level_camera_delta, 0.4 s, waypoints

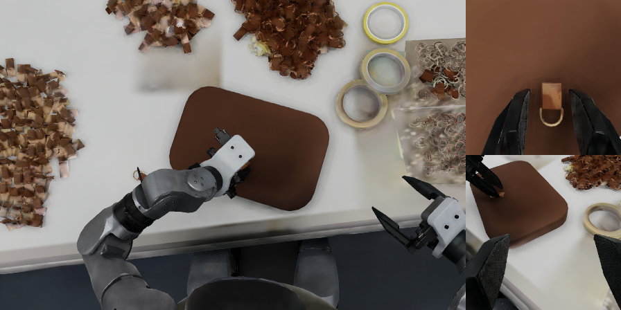R 201 709 32, -65 40 65, 72 5 69, 67. L -47 824 106, 43 82 37, 67 -2 -74, 32. Camera 872, -8 99 14, 100 8 0

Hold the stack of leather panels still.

R412536527488437478488 L482487496498511504501
